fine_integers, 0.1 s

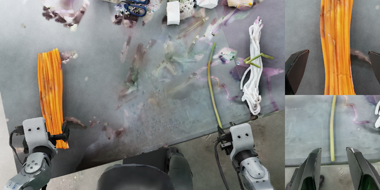R 197 -231 50, 72 22 -65, 29 -96 -1, 31. L 181 264 73, 68 12 -73, 18 -98 0, 81. Camera 148 3 853, 16 1 -99, 4 -100 0
19719,-23139,4953,-27178,-3925,-12422,3104,18068,26444,7326,-28489,-2558,-11350,8110

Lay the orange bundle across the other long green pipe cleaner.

19887,-23080,3477,-27138,-4050,-12386,1952,17792,26339,5736,-28535,-2535,-11336,8180
